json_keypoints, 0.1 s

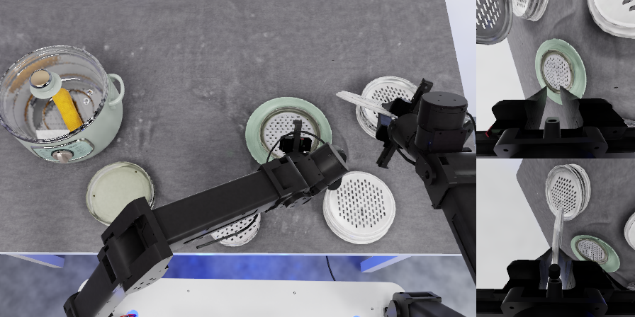R 380 -270 186, 77 14 -62, -63 34 -70, 9. L 340 -99 88, 70 -6 -72, -71 8 -70, 26. Camera -1 -3 884, 37 2 -93, 0 -100 -2
{"right": {"points": [287.8, -287.3, 260.2, 389.5, -274.8, 196.1, 371.4, -265.0, 175.8]}, "left": {"points": [256.2, -92.0, 173.5, 323.4, -96.8, 71.6, 356.0, -100.7, 103.6]}}

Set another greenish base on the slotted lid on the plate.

{"right": {"points": [287.8, -287.3, 260.1, 386.7, -273.3, 192.9, 374.2, -266.5, 178.9]}, "left": {"points": [242.9, -51.6, 183.4, 306.3, -58.8, 79.3, 339.2, -51.6, 108.4]}}
